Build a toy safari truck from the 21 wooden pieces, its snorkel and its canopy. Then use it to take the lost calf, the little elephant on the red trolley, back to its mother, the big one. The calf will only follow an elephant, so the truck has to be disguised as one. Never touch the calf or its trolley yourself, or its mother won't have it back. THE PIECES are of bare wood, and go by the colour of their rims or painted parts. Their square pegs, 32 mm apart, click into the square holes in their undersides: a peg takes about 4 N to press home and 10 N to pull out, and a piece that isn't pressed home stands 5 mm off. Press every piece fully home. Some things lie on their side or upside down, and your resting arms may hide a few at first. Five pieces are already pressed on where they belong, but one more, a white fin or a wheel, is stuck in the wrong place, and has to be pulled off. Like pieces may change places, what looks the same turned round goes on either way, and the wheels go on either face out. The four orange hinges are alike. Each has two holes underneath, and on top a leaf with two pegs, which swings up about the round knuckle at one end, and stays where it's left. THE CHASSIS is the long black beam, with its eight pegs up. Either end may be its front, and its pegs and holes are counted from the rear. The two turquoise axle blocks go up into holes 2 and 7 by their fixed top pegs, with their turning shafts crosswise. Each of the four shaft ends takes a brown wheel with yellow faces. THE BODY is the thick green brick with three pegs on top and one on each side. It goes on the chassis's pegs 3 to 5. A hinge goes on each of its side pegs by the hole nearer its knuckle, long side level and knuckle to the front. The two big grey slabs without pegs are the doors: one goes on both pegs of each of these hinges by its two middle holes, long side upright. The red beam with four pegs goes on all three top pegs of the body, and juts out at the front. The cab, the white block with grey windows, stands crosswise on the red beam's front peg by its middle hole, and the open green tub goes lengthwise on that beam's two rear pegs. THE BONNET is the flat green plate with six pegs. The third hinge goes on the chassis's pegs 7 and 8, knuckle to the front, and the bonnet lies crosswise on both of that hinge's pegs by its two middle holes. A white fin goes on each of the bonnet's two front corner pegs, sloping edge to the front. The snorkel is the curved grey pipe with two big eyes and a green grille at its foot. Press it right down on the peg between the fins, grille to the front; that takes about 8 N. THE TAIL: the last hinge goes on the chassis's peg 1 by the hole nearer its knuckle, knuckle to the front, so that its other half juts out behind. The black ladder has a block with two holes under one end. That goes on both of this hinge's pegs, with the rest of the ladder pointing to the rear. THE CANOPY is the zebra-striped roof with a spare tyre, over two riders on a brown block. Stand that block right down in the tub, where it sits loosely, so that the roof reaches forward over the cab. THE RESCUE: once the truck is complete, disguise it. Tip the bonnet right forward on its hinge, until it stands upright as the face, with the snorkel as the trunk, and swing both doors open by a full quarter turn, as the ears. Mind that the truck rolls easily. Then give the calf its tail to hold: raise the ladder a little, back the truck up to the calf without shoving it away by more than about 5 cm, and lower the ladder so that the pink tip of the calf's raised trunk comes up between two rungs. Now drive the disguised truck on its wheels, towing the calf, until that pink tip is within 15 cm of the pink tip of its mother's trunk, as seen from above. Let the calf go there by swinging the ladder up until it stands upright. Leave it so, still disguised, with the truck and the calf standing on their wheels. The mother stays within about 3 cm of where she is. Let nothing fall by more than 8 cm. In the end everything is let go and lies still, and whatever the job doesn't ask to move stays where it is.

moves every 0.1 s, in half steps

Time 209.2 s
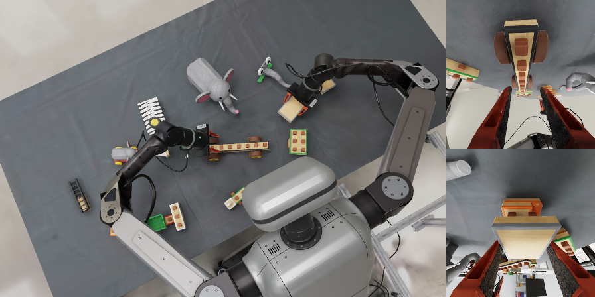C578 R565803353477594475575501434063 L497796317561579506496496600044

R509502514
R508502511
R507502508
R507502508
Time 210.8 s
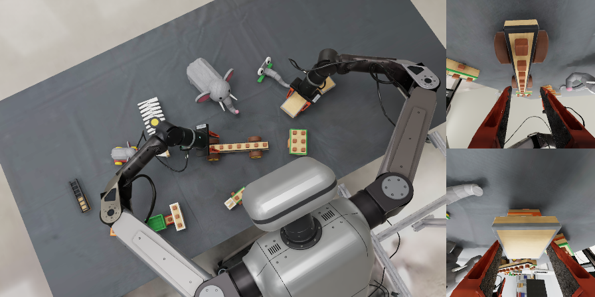C578 R568804358476594476574502433063 L497796317561579506496496600044

R502508501
R504508502
R502508501
R503506499
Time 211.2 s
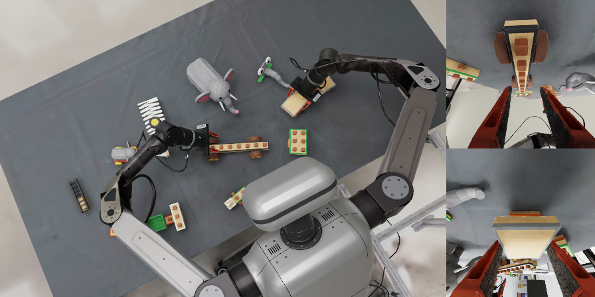C578 R568804359476594476574502433063 L497796317561579506496496600044

R504506497
R502506496
R502506496
R502506496
R502506496
R502506496
R501504498
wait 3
R501502498
R499504497
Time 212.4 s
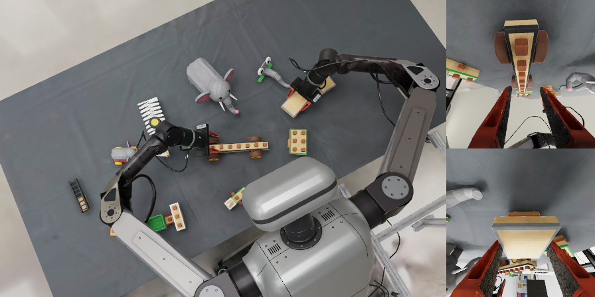C578 R569805358477594476574501433063 L497796317561579506496496600044

R500506496
R502506496
R502506496499498497490
hold
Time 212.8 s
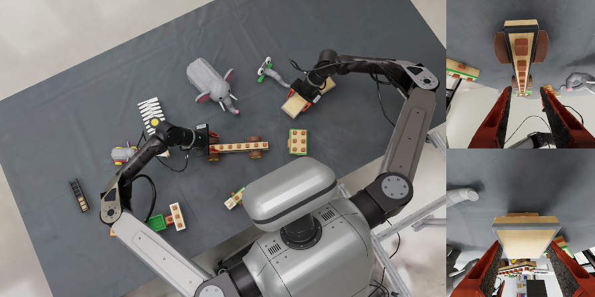C578 R569806358478594475574500433063 L497796317561579506496496600044

R498504499
R500504500
R500506500
R500506500
